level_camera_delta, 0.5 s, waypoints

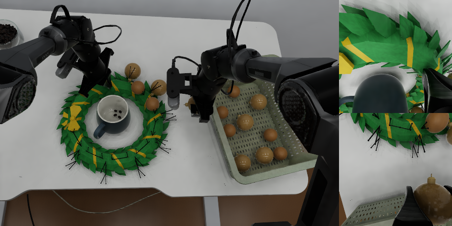R 156 725 357, -5 100 3, 0 -3 100, 47. L -81 805 446, 32 95 3, 42 -17 89, 0. Camera 850, 11 90 41, 99 -12 0

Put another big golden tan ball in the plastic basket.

R604488460483588520456 L499511496499500501501
